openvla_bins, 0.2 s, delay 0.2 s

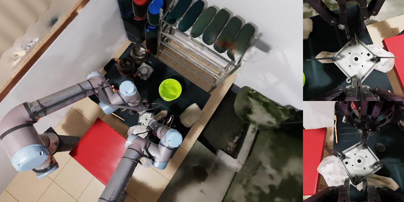R 7 156 1146, -32 -5 95, 65 -74 18, 28. L -68 66 1171, 15 41 90, -81 57 -13, 3. Camera 1299, 0 -22 -98

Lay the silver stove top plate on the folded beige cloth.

128 128 128 128 128 128 0 128 128 128 128 128 128 0
